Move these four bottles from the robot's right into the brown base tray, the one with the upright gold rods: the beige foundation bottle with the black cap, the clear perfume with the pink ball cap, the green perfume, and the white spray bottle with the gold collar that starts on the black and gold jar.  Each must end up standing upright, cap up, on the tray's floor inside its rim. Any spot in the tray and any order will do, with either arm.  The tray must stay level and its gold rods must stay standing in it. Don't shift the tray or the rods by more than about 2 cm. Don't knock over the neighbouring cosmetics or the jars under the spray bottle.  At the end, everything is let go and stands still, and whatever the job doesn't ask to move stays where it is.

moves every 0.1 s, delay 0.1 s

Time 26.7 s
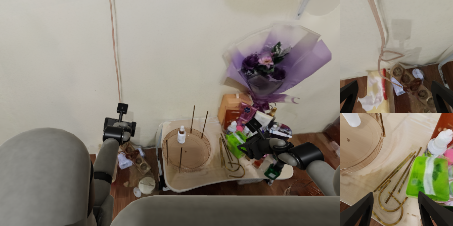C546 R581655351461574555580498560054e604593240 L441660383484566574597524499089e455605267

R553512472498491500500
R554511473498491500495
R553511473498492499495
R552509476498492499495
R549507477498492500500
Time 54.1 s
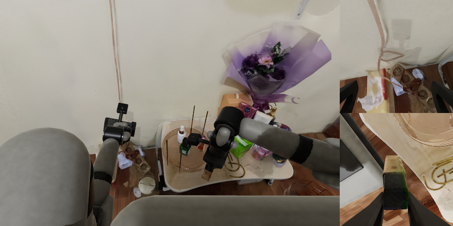C546 R540648327499600501555500584028e596577282 L441660383484565574597524499089e455604267

R486498531500521501490
R486498525499519501490 L501492503
R489496527500519500490 L501493504
R491498525500520500490
R489501521499519500490 L500504496
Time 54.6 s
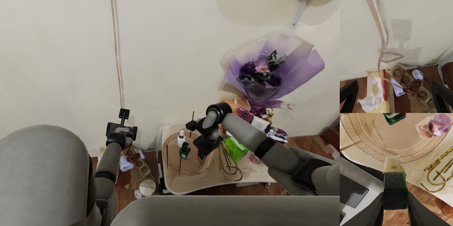C546 R535659345499600503581499558028e578591286 L440669384484565574597524500089e457604270

R488512515499513501490 L501504497
R489520513500508501490 L502506499
R495524509500504500490 L500509498
R499520507 L500506499
R497515505e490499503 L500502500
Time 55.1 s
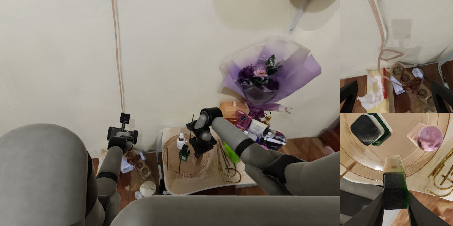C546 R533672350499600501591500542028e565593289 L440675383484566573597524499089e458604272

R498512505e490501500
R496508501
R496508499
R498508500
R498509500
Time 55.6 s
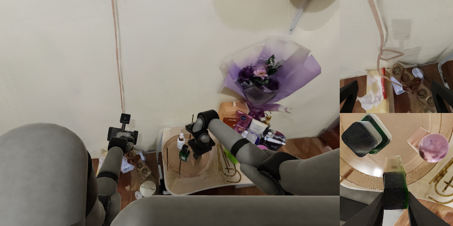C546 R533678352499600501591500542028e562592290 L440676383484566574597524499089e458604273

R497505501
R497504502
R498505503
R498507502
R499505501
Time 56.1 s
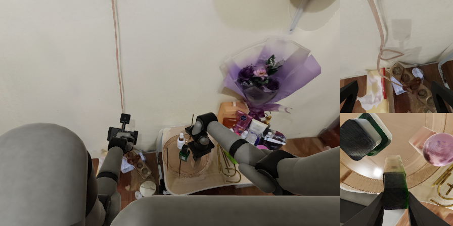C546 R532680352499600501591500542028e561591291 L440676383484566574597524499089e458604273

R500503500501499500523e497503497
R500503498500499500523e498504496
R499504495499500500516
R500502497
hold
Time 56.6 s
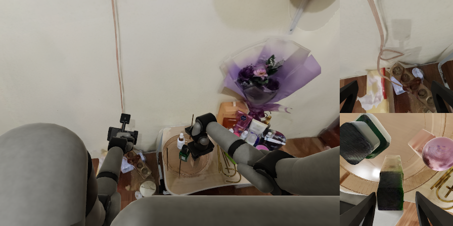C546 R533682353499600502590500543048e560592291 L440676383484566574597524499089e458604273

hold
hold
hold
hold
hold
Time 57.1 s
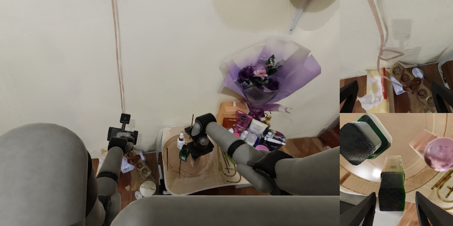C546 R532682352499600502590500543048e560592290 L440676383484566574597524499089e458604273

hold
R500487500
R500475500
R503460494
R510453486
R516461475501498502509
R513482478499500499509
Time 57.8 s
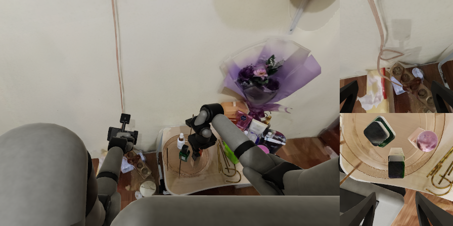C546 R532664350497600504590501543050e565595285 L440676383484566574597524499089e458602273

R519484473498499500505 L501496500
R506480481498501498500 L503491504
R509482487500499500500 L503492505
R503488492 L507494504
R503495495 L507498504
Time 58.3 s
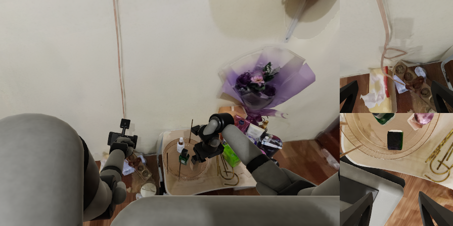C546 R537662342496600504590502544056e572595277 L438679384482566573597525500089e461594282

R502500497 L504504500
R501500498 L503505499
R501499498 L500503499
hold
hold
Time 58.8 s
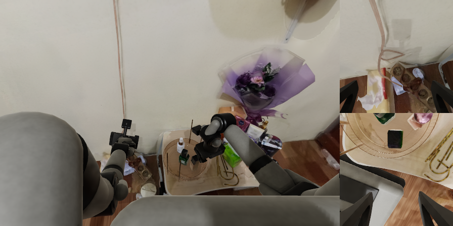C546 R537667342496600504590502544056e573601277 L440685384484566574597525500089e461599283

L501501498
L500501498
hold
hold
hold
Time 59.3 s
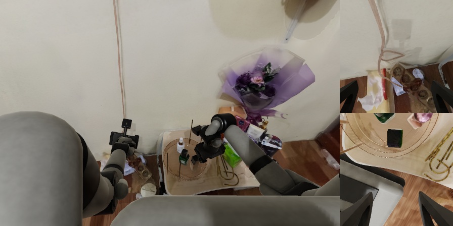C546 R538667341496600503590502544056e573600277 L440685384484566574597525500089e461598284

hold
hold
hold
hold
hold
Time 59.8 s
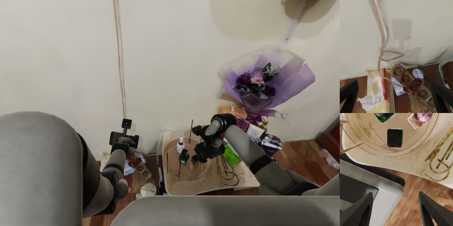C546 R538667341496600503590502545056e573600277 L440685384484566574597525500089e461598284

hold
hold
hold
hold
hold
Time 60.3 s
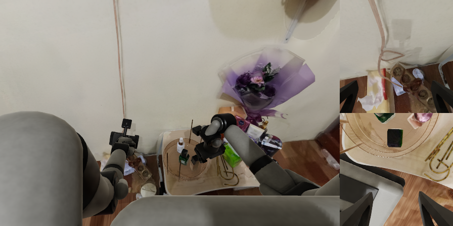C546 R538667341496600503590502545056e573600277 L440685384484566574597525500089e461598284

done
